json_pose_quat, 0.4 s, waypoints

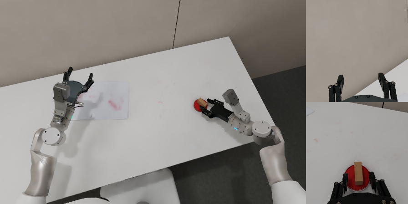R 413 -426 47, 78 38 -50, 44 -90 0, 45. L 602 65 211, 89 -46 7, -44 -87 -21, 72. Camera 148 -105 827, 39 -10 -91, -25 -97 0
{"right": {"position": [0.413, -0.426, 0.047], "rotation": [0.113, -0.843, -0.196, -0.488], "gripper": 0.045}, "left": {"position": [0.602, 0.065, 0.211], "rotation": [0.097, 0.643, -0.232, 0.724], "gripper": 0.072}}

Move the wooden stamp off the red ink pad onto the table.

{"right": {"position": [0.421, -0.421, 0.036], "rotation": [0.113, -0.844, -0.196, -0.487]}}
